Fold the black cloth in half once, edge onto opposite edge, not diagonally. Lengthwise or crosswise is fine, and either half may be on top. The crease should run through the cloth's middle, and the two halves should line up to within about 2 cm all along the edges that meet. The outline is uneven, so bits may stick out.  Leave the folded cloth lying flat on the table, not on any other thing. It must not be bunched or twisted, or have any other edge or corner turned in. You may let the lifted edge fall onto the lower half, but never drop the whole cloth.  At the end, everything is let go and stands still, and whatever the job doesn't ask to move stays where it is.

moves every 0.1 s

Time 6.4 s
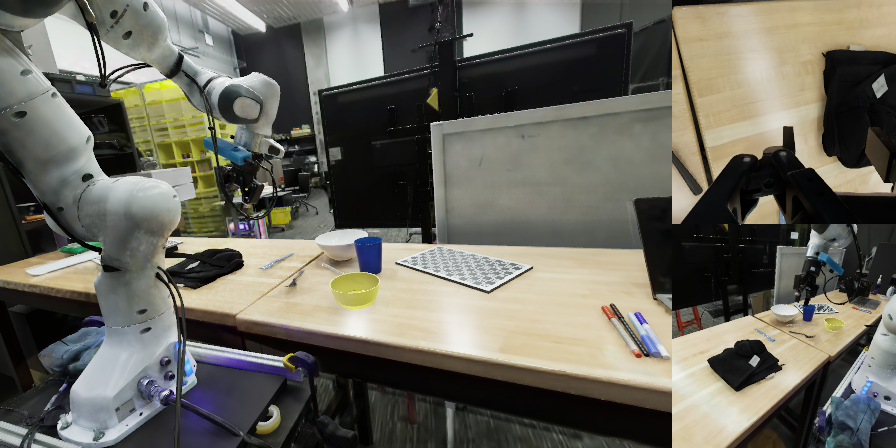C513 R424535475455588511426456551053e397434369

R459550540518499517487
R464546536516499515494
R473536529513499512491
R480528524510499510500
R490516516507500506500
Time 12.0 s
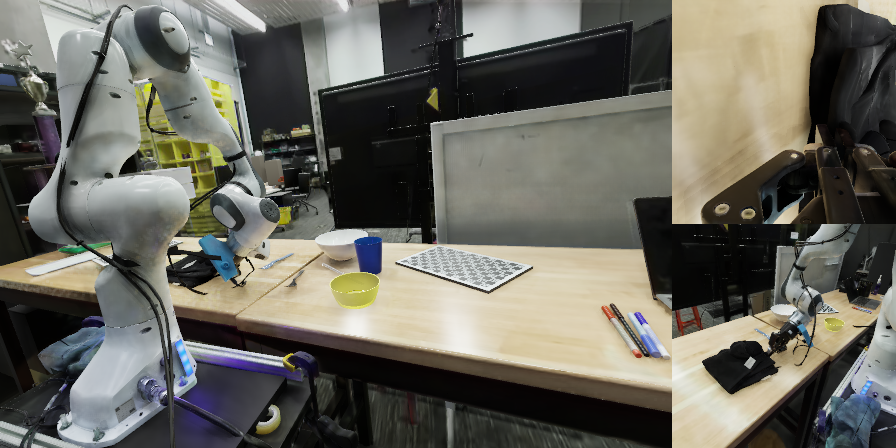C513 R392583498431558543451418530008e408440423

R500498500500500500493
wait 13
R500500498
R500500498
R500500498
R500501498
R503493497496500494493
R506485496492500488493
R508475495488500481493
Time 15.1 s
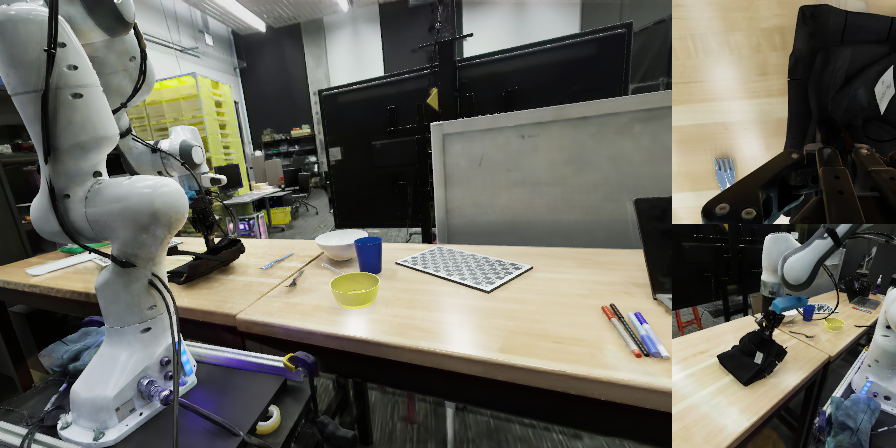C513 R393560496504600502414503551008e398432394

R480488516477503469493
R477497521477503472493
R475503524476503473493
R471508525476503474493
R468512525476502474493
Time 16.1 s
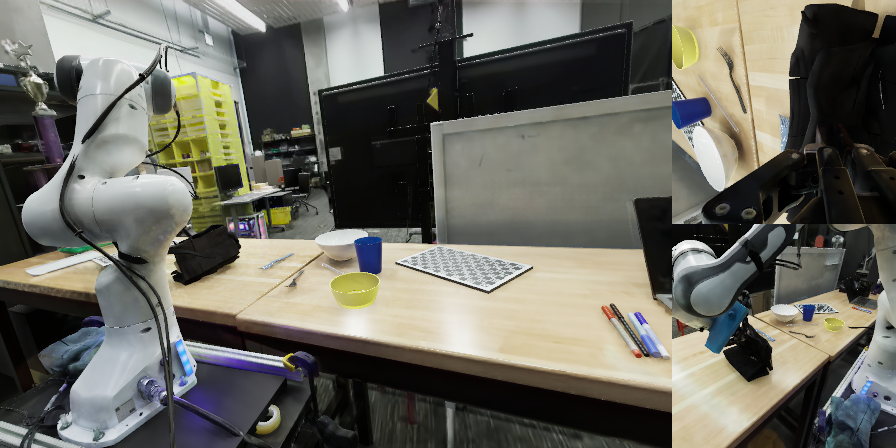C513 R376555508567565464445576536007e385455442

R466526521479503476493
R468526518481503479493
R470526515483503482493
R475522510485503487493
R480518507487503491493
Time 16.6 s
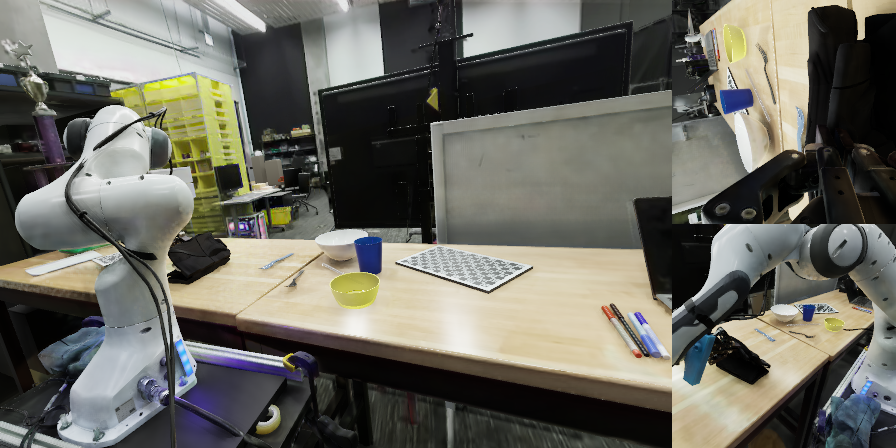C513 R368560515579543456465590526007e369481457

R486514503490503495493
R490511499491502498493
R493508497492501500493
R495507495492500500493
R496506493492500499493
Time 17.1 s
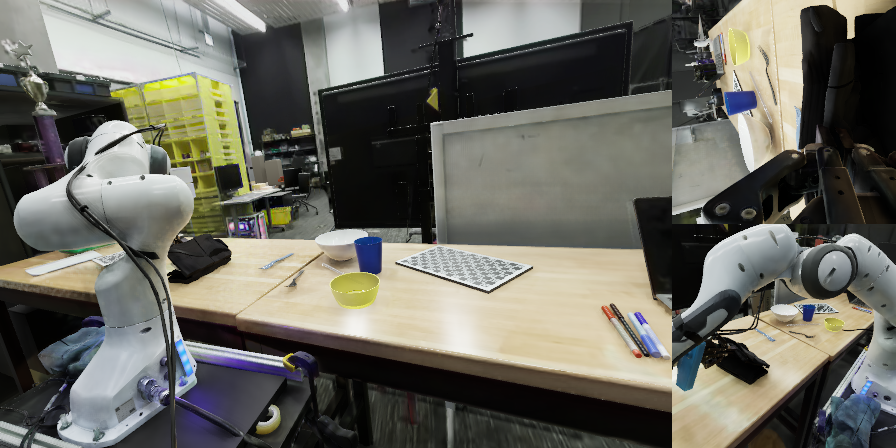C513 R365562517579539453469592525007e365492459

R496506492492500499493
R496507493493500499493
R495507495496500500493
R497505497
R498501498
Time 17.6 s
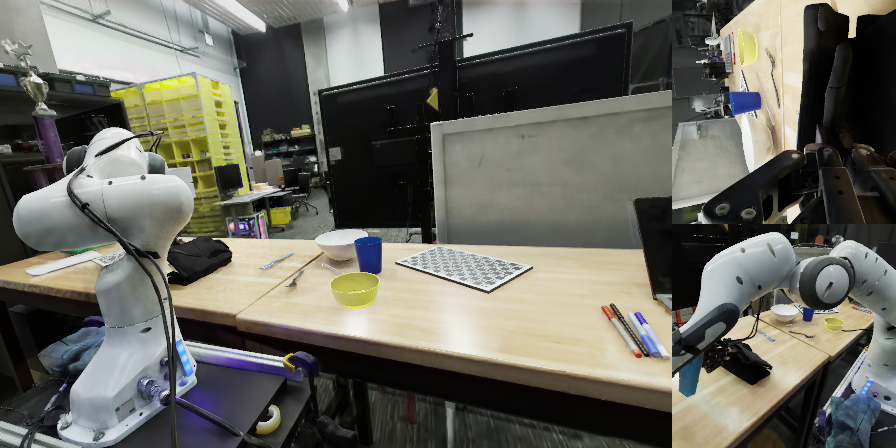C513 R364564516580535452470594519007e363496459

R500498499
R500498499
R501498499
R501499499
R501499498
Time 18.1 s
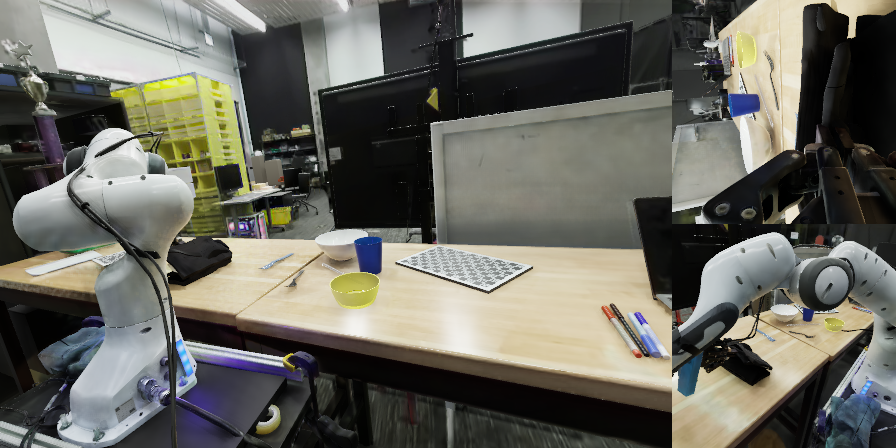C513 R364564516579536451470593519007e363496459

R501499499
R501499499
R501498499
R501498499
R501499499
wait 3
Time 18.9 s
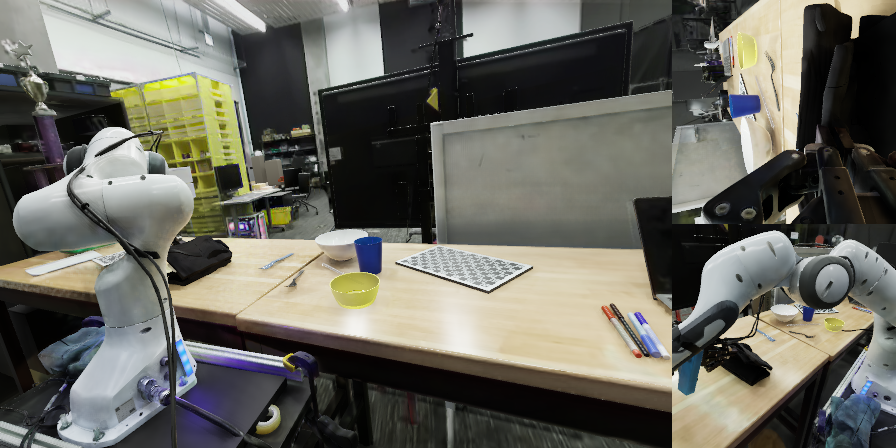C513 R364563515579536450470593519007e363495459

hold
hold
R499502501
R499502501
hold
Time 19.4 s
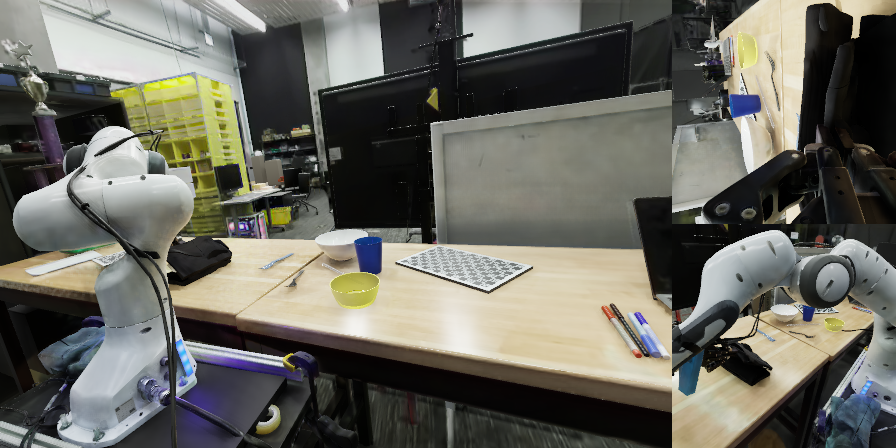C513 R364563515579536451470593519007e363495459

hold
hold
hold
hold
R500500501501500502523
R500500501503500505523
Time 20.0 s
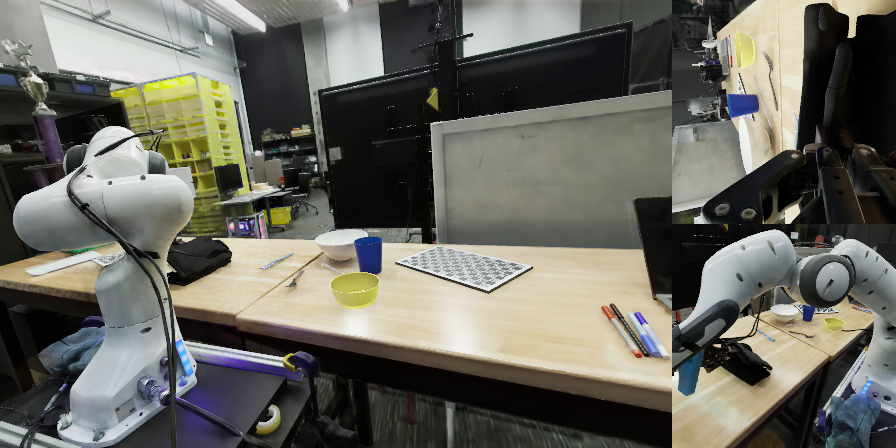C513 R364564515579537451469593520013e364493459

R503506498509500515539
R507509495514500523528
R507507493515500525519
R508502490514501523509
R505501489511500519500
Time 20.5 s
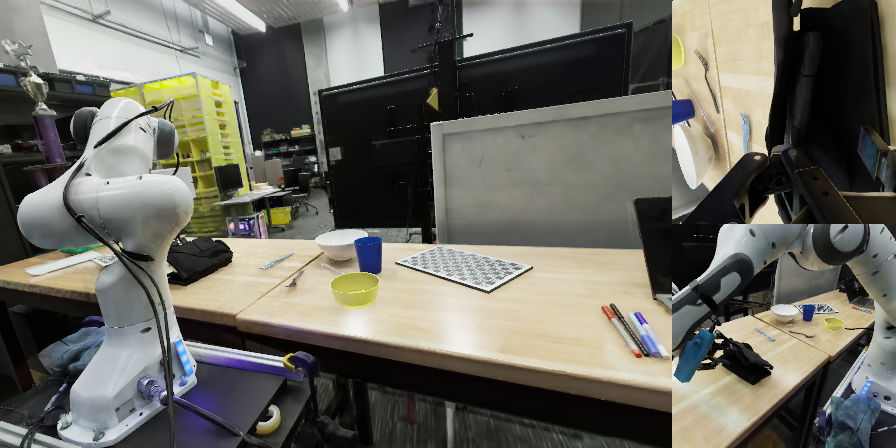C513 R363569519565563459446578534047e375476457

R500504493510499516500
R497508497509499514500
R495510500509499514500
R496511502509499514494
R498511503509499514494
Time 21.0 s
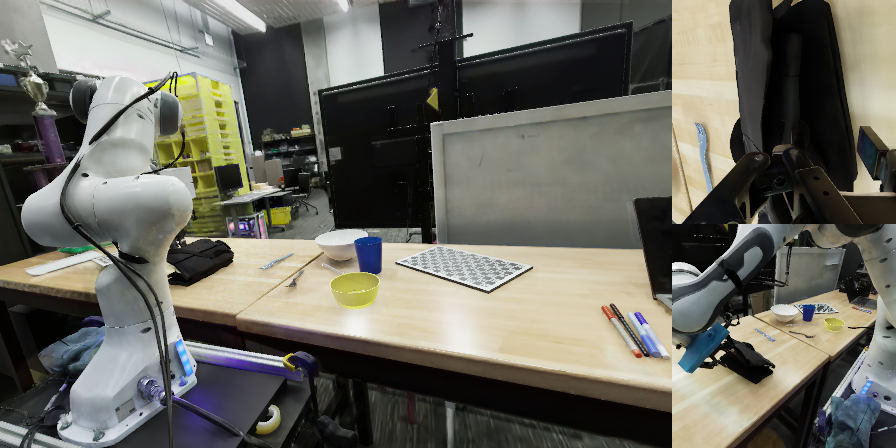C513 R360572519549582470431557544043e385461450

R500510502509499514493
R501510502509499515500
R503504500507499513500
R504497499506498511500
R510483496507498512500
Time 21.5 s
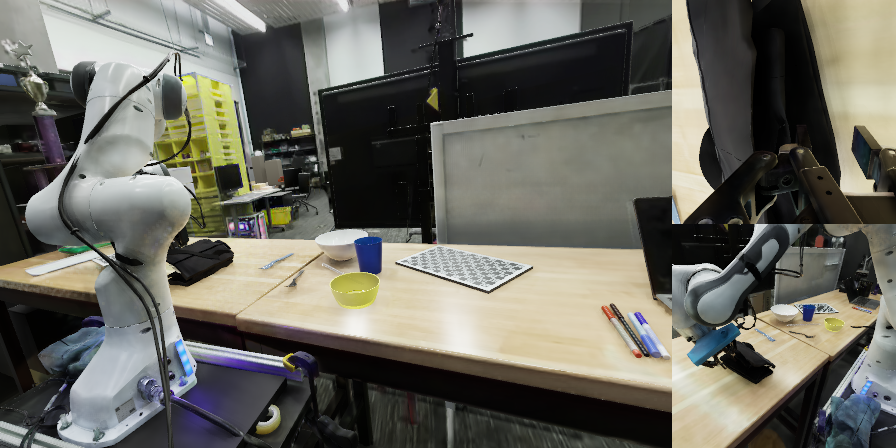C513 R360575520533592479423539551038e391453443

R514471494508497514500
R526465487510496517493
R538463480512496519493
R545472475513496518493
R549480471513496517500
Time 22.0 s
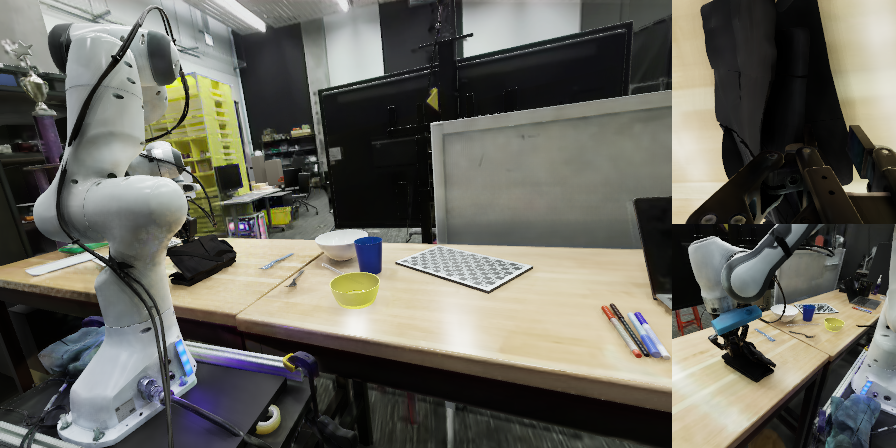C513 R367567518512599490418515555031e398441427

R540491473510496512500
R529497478508496508500
R515498488505495504500
R504497496503495502500
R499495503502495501500
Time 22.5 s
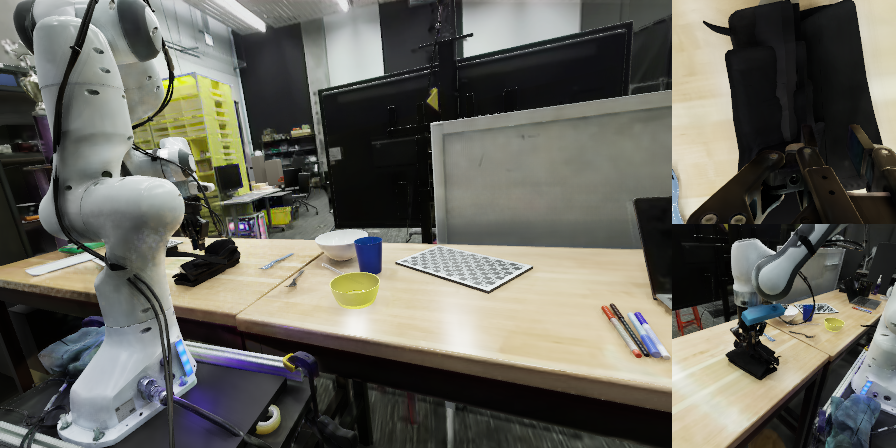C513 R379566508501600499417501556030e398435412

R498494507501495501500
R497494508501495501500
R497494508501495501500
R497494508500496501500
R498495507
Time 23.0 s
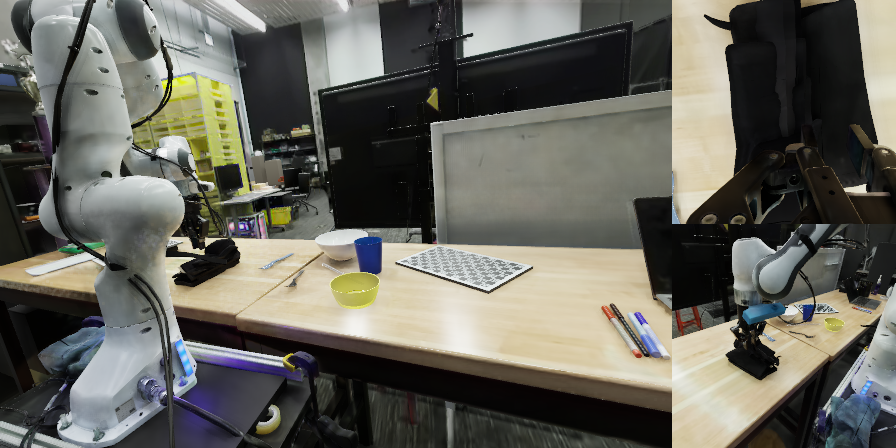C513 R379566509501600500415500553030e398435411

R498497505
R499500502
R498502499
R498502498
R498503499
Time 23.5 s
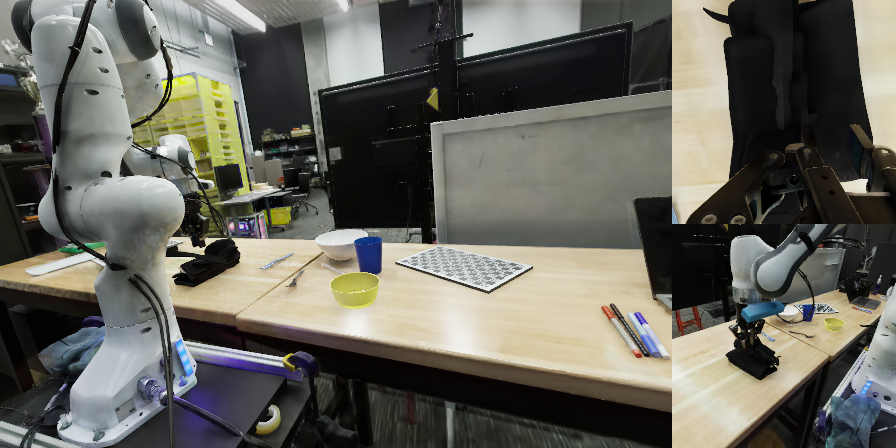C513 R378564510500600500415500552030e398435411

R499502500
R500502501
hold
hold
hold
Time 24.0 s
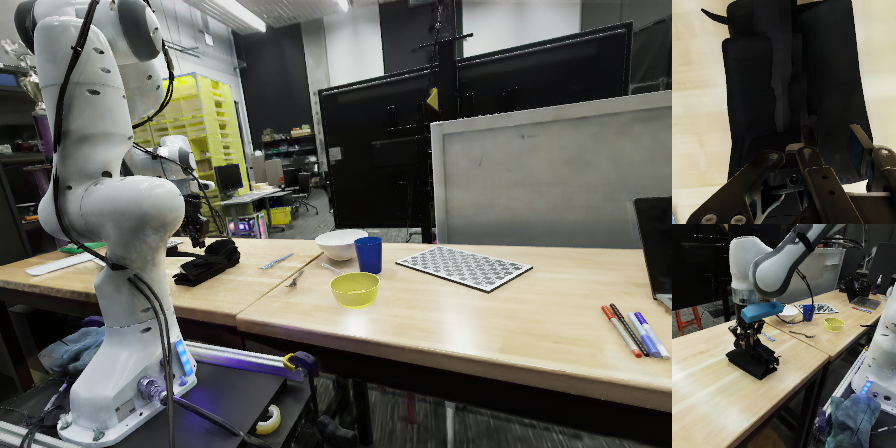C513 R378565510500600499415500552030e398435412

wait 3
R510500493
R520501487
R529501481
R536500475
R528505480
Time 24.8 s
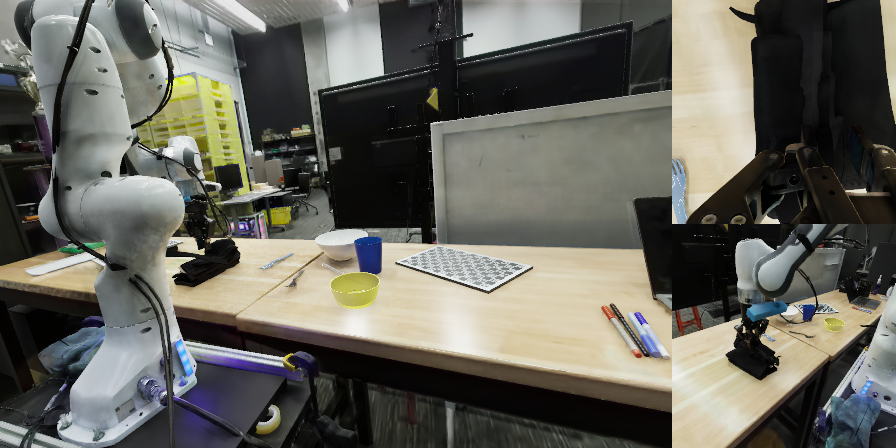C513 R384566508499600497415501553030e399435411

R518510485
R505514493502500498500
R498517499501499496500
R493517504499499493500
R489518508497500490500
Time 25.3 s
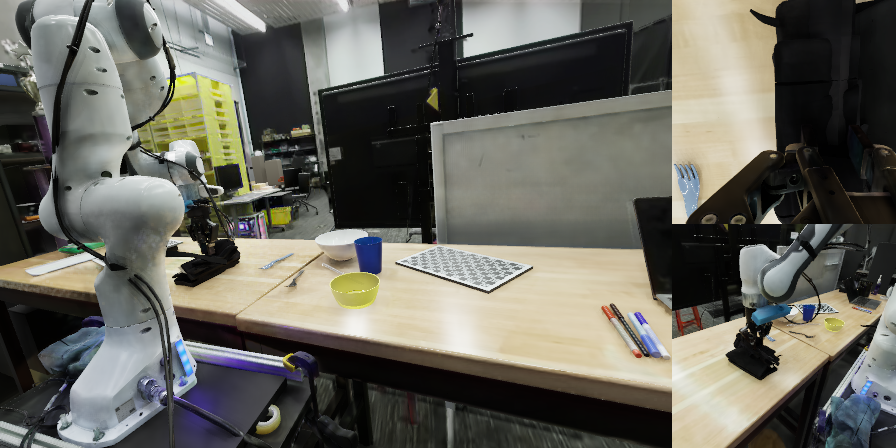C513 R387570505503600496415505552030e399435412

R485518510495500489500
R483519511494500488500
R484521510494500490500
R485524509495500492500
R489523507497501496500
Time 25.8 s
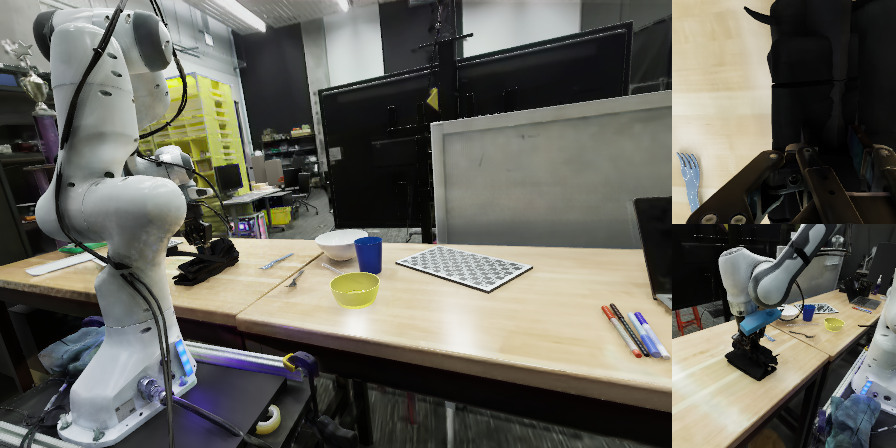C513 R383572507516598491416519551030e399438419

R492521505
R494518503
R496513503
R497511503
R497511502
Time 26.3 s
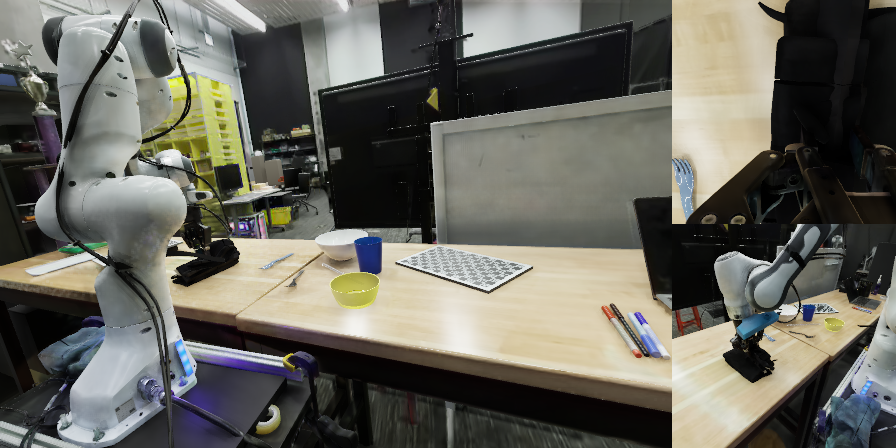C513 R382574508517598488417521552030e399439423

R497511502
R497510502
R496510502
R496510502
R496509502
R496509502
R496509502
R496509502
R496509502
R496509502
R495501503500499499500
R494494503
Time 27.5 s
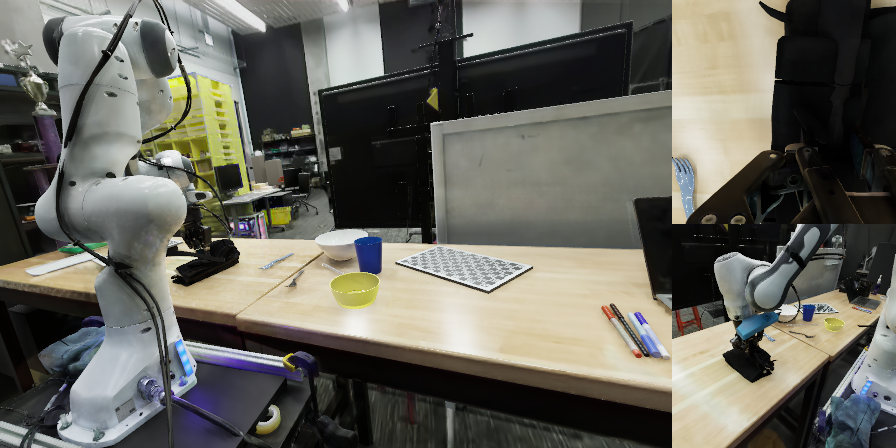C513 R382574508518598488417521552030e399439423

R490475506499499497500
R486458508498500495500
R480439511497500494507
R475426513498500494507
R474422512498500495509
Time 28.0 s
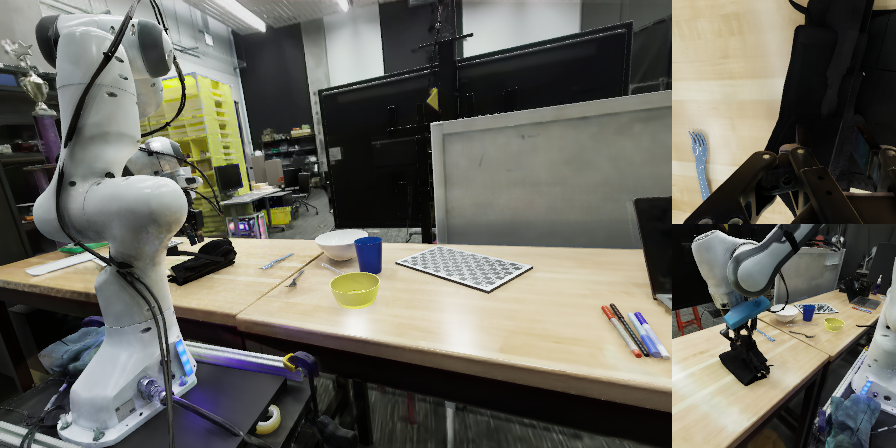C513 R377562511523596485418528550038e397439422

R475424509499501496500
R481439505499501497500
R486454503499502498500
R492473500
R496486499
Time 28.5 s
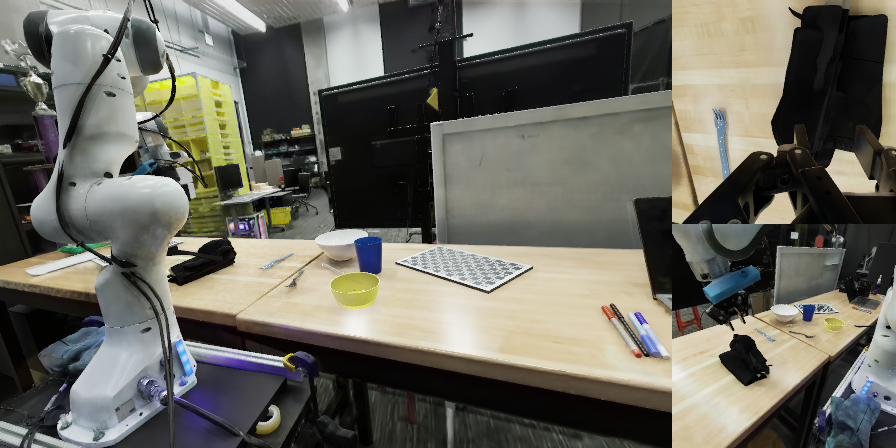C513 R370540515528595484419532549040e395438420

R498493498
R498496497
R498497497
R498497498
R498497498
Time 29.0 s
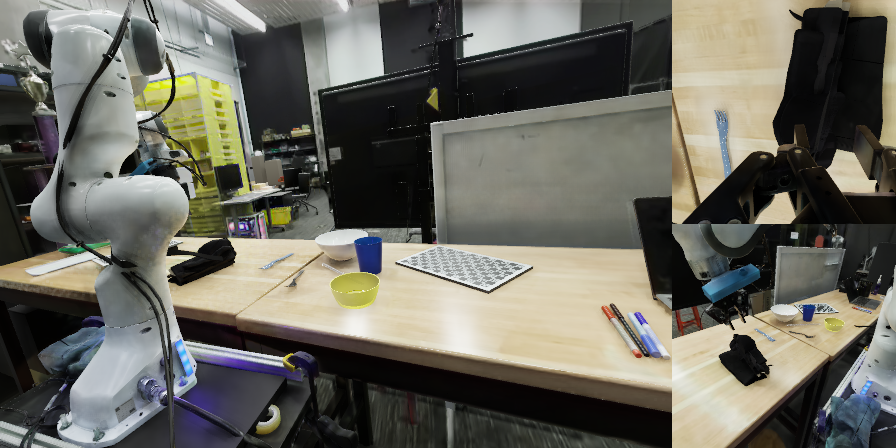C513 R370540515528595483419532550040e395438420

R498497499
R499497499
R500498499
hold
hold
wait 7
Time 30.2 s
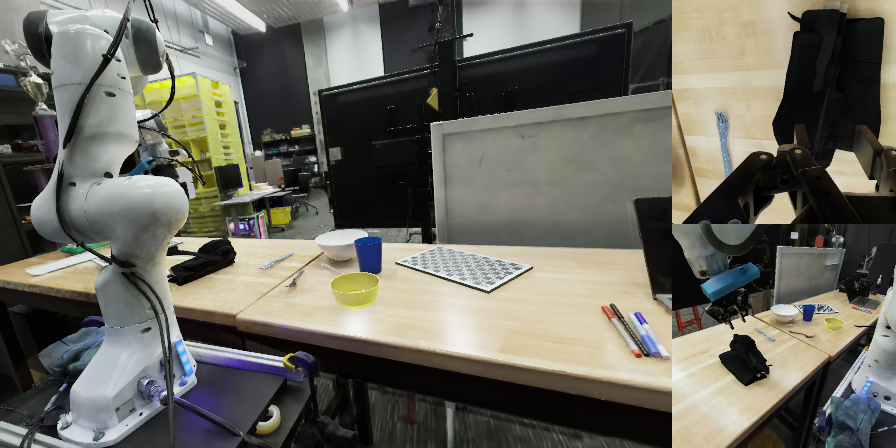C513 R370539514527595483420532550040e395438419

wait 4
R508504494504500506500
R515507489508501512500
R528511482515502522500
R539513476521502528500
R546518469526503531500
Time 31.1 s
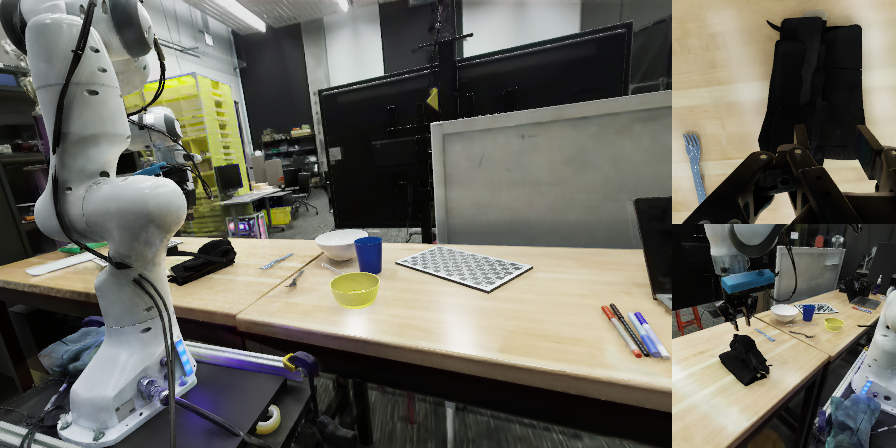C513 R374543511501600493417505556040e396434406

R548521464529504531500
R543528462530505531500
R537534463530505530500
R529540467530504529500
R524544472529503529500
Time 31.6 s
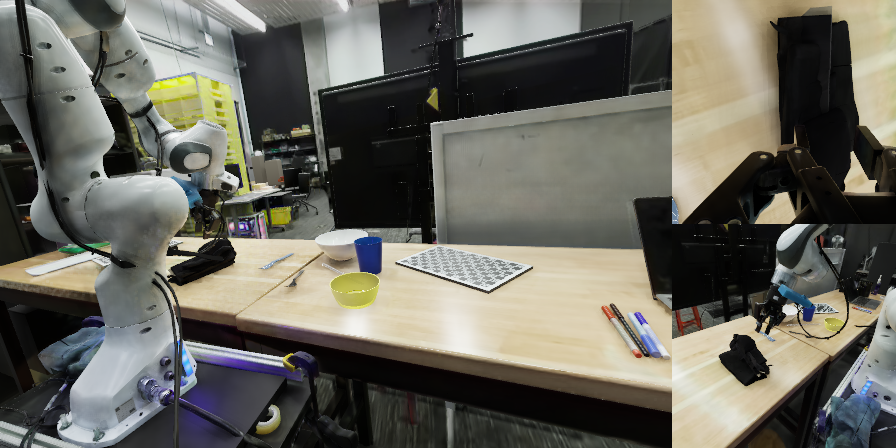C513 R387553501462589524430455556040e399432386

R519547480528503527504
R518551487528503527500e525503553
R514553494525502524500e521506572
R512554501522502520500e518511588
R512552507517502514500e514514589
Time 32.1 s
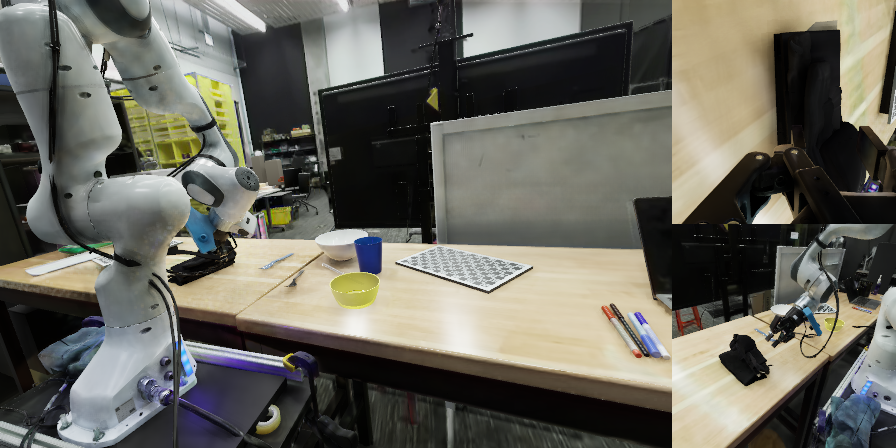C513 R389566493436558550456419538045e406433396

R511548509511501508500
R508539510506499503500
R505529511504498501500
R505520510
R506514507
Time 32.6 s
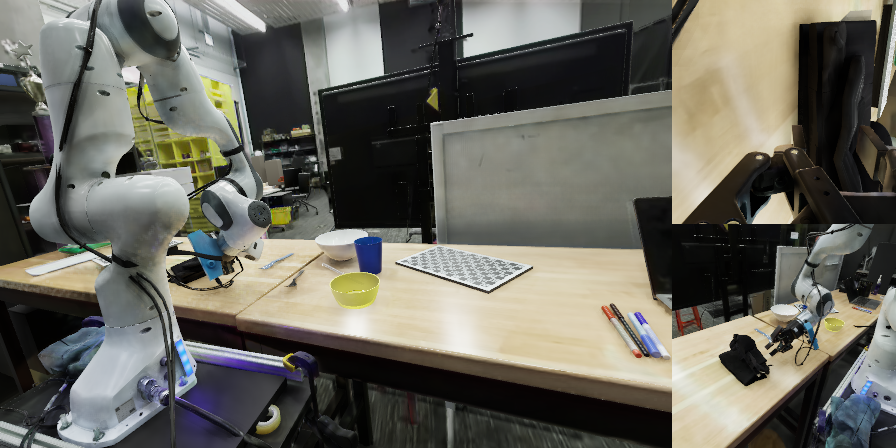C513 R390576495432549555462413532045e408436414

R507511505
R507509503
R507508502
R507509501
R505508501
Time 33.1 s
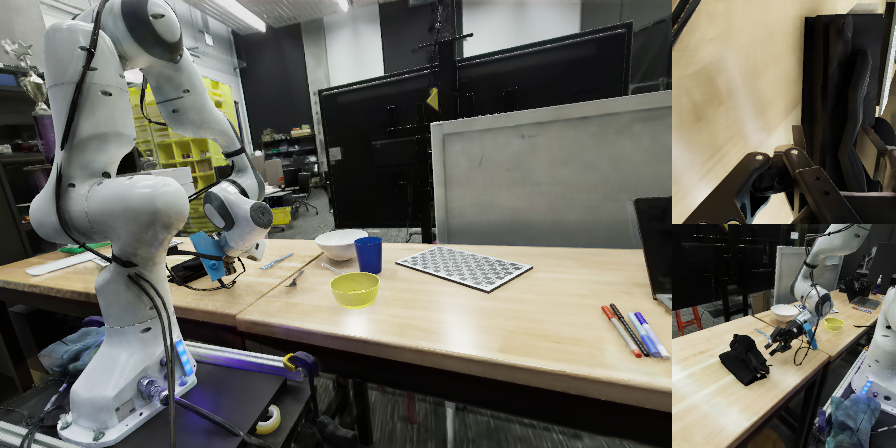C513 R391577496432549555462413531045e409437416

R503507500
R501504500
hold
hold
R498499499
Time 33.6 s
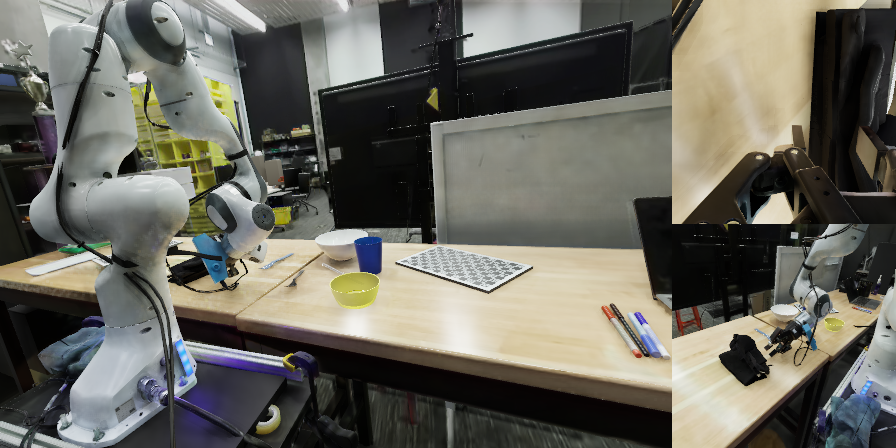C513 R392579496433550555461413531045e409438418

R498498499
R498499499
R498499499
R498499499
R499499499
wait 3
R493497505500500500510
R485495511500500500510
